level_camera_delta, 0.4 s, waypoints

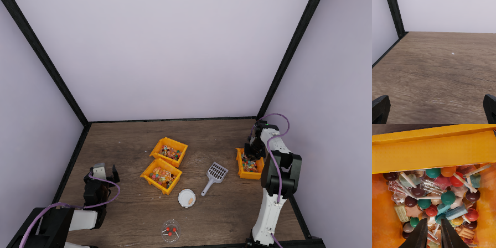R 352 824 486, -5 100 1, 98 5 -18, 12. L -383 775 395, -26 23 94, 97 5 25, 87. Camera 873, 1 75 66, 100 -1 0

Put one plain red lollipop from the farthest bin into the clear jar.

R496511499497497502499 L499500500500500500501
